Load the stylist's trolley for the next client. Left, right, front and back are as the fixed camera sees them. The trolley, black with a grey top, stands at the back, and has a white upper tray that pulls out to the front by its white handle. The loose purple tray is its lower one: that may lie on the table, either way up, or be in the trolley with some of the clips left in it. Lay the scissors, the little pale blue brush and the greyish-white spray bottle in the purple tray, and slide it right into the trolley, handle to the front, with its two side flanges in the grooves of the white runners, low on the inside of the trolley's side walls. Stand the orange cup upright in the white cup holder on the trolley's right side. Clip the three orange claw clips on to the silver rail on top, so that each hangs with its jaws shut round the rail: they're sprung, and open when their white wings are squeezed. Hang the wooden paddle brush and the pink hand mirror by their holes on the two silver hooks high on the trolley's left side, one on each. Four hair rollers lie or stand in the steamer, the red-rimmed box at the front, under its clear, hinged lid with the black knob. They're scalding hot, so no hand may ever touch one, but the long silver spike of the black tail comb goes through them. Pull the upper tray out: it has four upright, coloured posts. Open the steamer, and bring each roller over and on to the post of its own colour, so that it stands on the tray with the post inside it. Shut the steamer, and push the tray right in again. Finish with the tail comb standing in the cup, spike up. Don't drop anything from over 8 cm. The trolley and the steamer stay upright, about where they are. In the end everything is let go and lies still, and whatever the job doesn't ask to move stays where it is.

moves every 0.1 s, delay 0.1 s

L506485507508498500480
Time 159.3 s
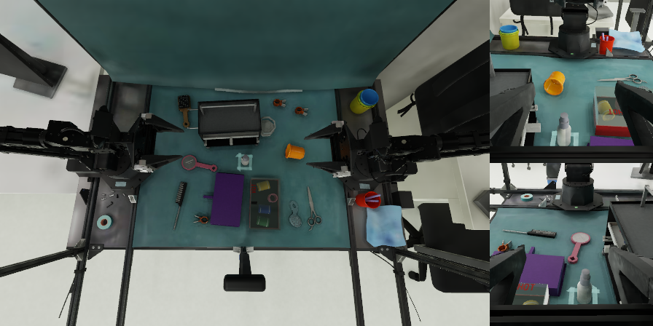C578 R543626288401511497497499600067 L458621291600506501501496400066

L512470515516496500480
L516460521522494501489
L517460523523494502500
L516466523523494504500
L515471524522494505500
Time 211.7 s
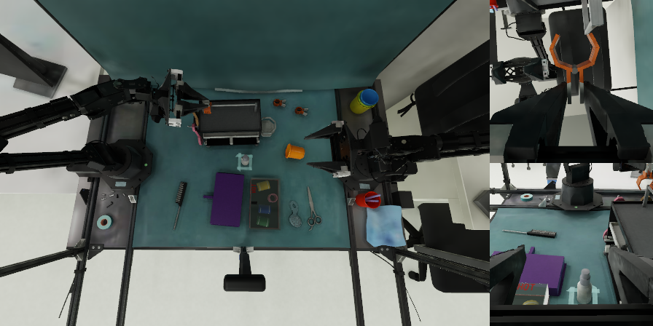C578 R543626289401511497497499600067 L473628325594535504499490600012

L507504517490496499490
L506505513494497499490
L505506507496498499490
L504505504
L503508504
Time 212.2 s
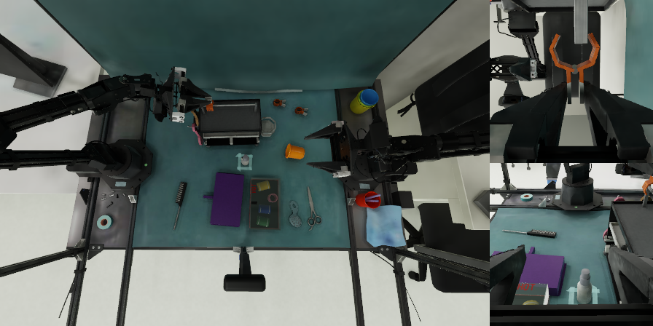C578 R543626289401511497497499600067 L474631329594534504496499600012

L503510503
L503511503
L502508503
L502505503
L502503503
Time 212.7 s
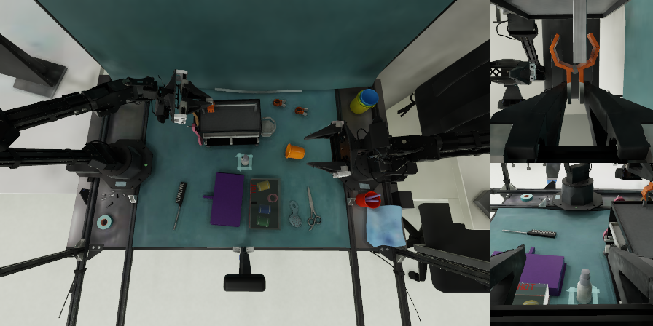C578 R543626289401511497497499600067 L474634329594534504496499600012

L502503503
L502503503
L502502503
L502501501
hold
hold
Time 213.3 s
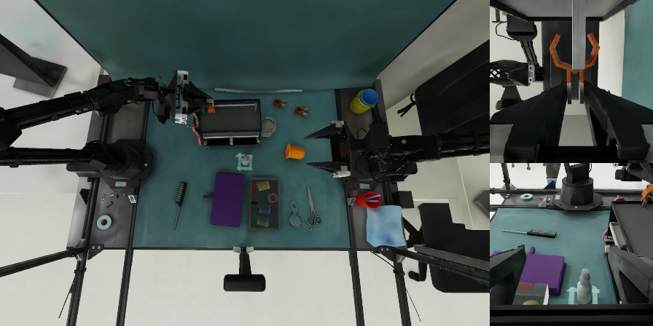C578 R543626289401511497497499600067 L475634329594534504496501600012

hold
hold
hold
L500498501501500500536
L500499501501500500536
L500499500501501500526
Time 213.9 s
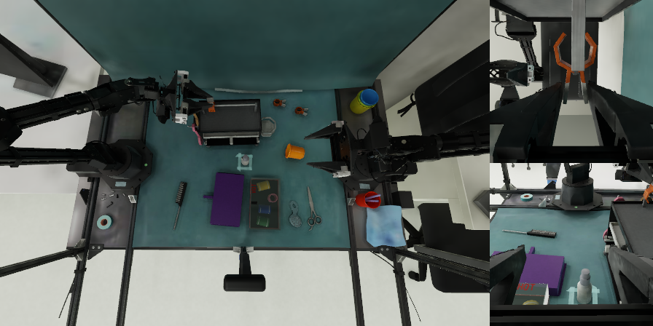C578 R543626289401511497497499600067 L475635330594534504495501600030

L500499500501500500506
hold
hold
hold
L487494497
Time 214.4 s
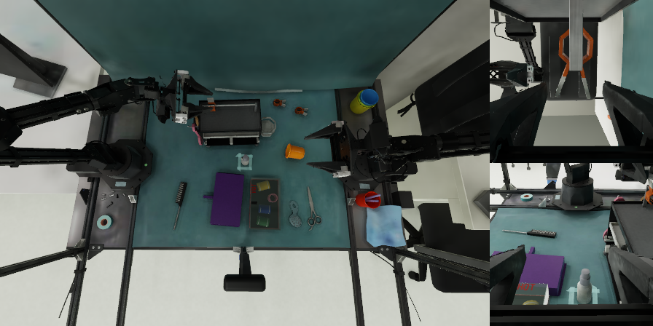C578 R543626289401511497497499600067 L475635330594535504495500600045

L472490495
L472492496499499501500
L477502484497498502500
L481511470495497503500
L484512465495497503500
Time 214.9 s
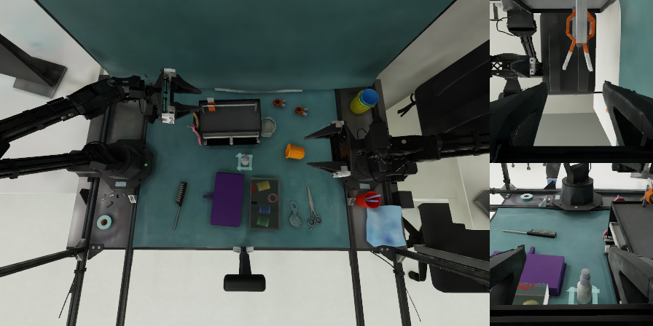C578 R543626289401511497497499600067 L466631327594534506493501600045

L489516462495499503500
L492521461495500503500
L494522464495500504500
L494523464494500504500
L493526463494501505500
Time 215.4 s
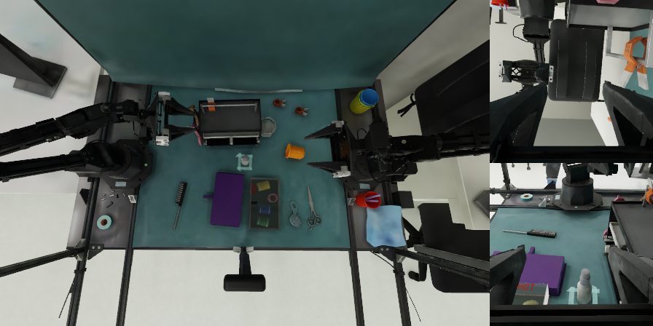C578 R543626289401511497497499600067 L462636311593537505492507599045

L494524469495501505500
L494526469496503505500
L493529468495503506500
L494526473496502506500
L494527471496503507500
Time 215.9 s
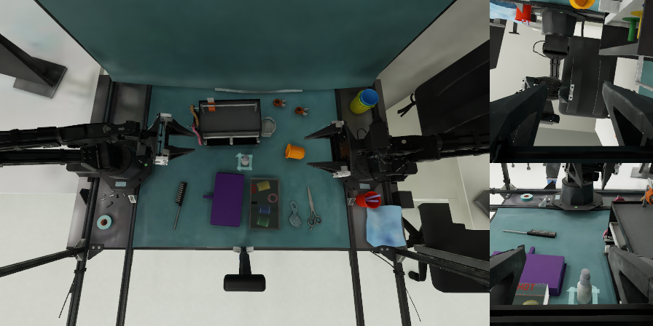C578 R543626289401511497497499600067 L461644297591541499494513599045

L493529471497504508500
L494527474497504508500
L493529473498504509500
L493532472499503510500
L493530474500504509500
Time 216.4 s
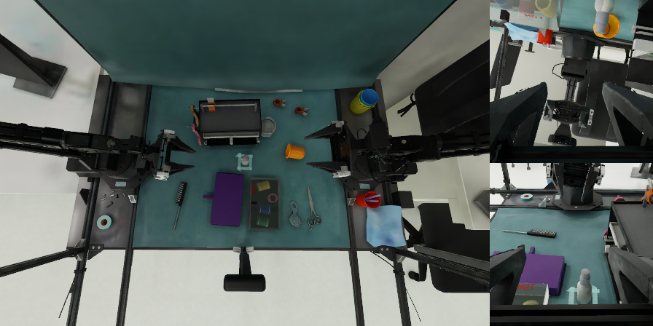C578 R543626289401511497497499600067 L460652285587549493498517598045

L493531475502504509500
L492534475504504510500
L492532475505505509500
L491533474506505509500
L492533476507504509500
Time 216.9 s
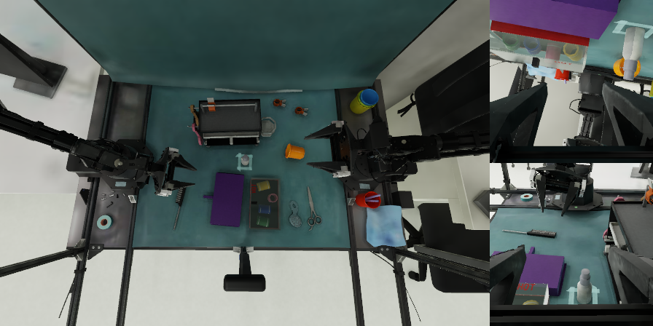C578 R543626289401511497497499600067 L458663273580560489502516599045

L493530477508505508500
L496520484506503505500
L497516488505502503500
L497516489505502502500
L496515488505502502500
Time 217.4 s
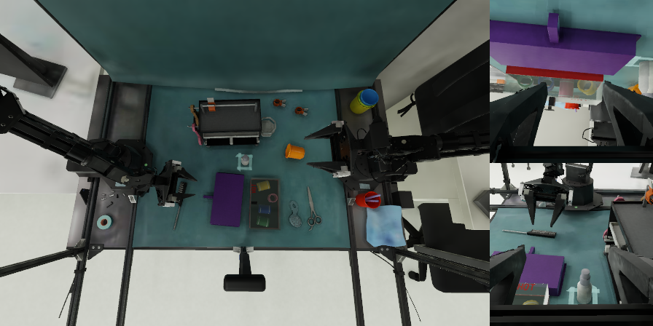C578 R543626289401511497497499600067 L456673265573567491505509600045

L497513490505502502500
L498511492504502502500
L498509494503502502500
L497508495503501501500
L497508495503501501500
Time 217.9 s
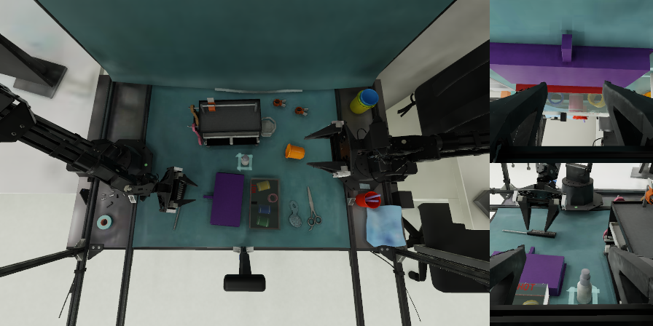C578 R543626289401511497497499600067 L456677261571570492507504600045

L497508494503501501500
L498507496
L497505498
L498503500
L498502500
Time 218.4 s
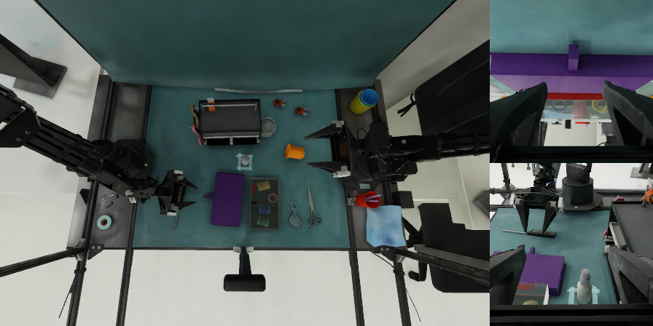C578 R543626289401511497497499600067 L455680259570571494507502600045

L498502500
L498502500
L498502501
L499502501
L499502501
L498502501
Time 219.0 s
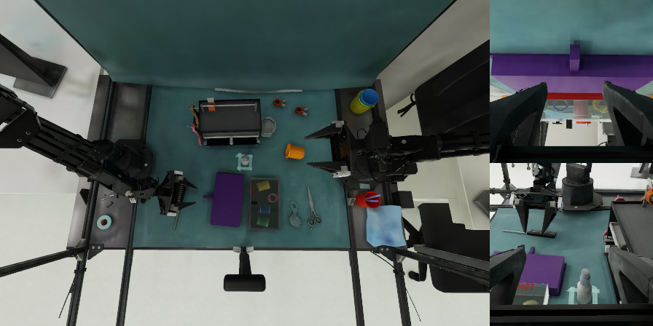C578 R543626289401511497497499600067 L455680259571571494508501600045

L498501502
L498501501
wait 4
L508507499500501500491
L516514498500501500491
L520518499501500500495
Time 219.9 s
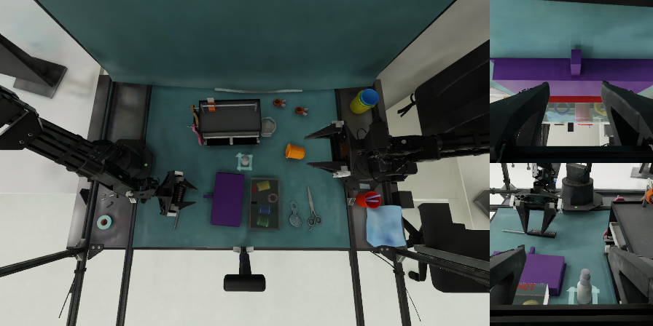C578 R543626289401511497497499600067 L456682259570571493509501600040

L522515500
L519512499
L514506499
L512504500
L512504500
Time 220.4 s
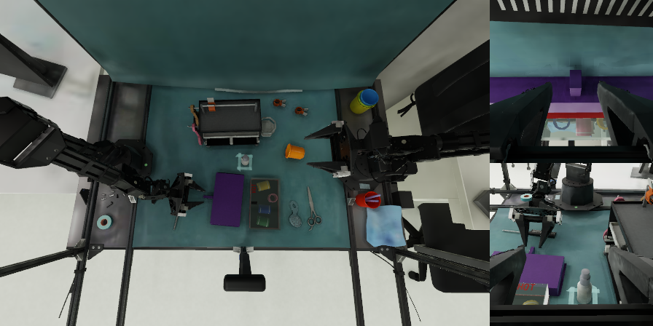C578 R543626289401511497497499600067 L461688258570571494509500600037

L512504500
L511504501
L511504501
L511504501
L510503501
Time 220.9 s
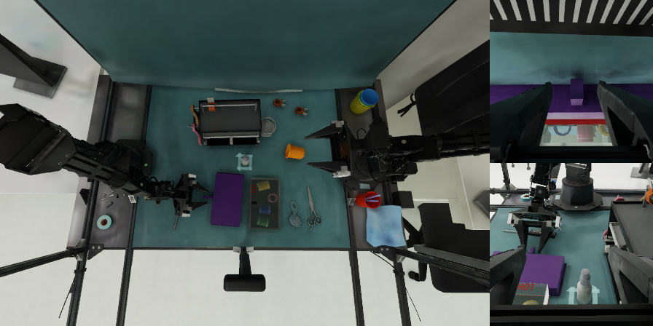C578 R543626289401511497497499600067 L464691258570571493510500600037

L508501501
L507499502
L506498502
L506498501
L505498502
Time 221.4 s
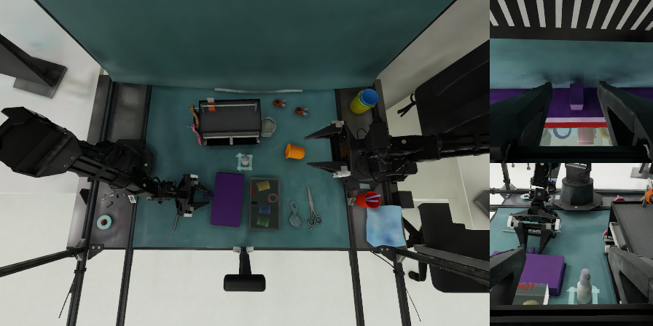C578 R543626289401511497497499600067 L465692258570571493510499600037

L505498501
L504498502
L502499501
hold
hold
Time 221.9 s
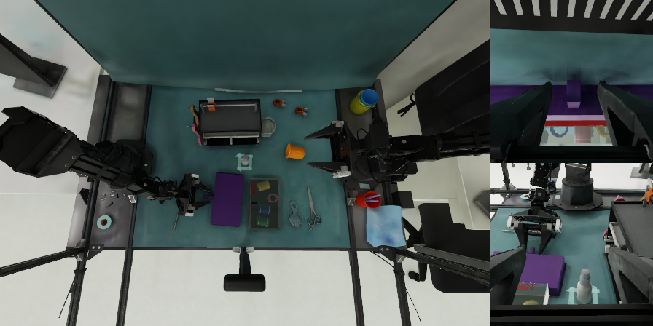C578 R543626289401511497497499600067 L467692258570571494509500600037

hold
L500500500500500500463
L500500500500500500463
L500500500500500500478
L500500500500500500492
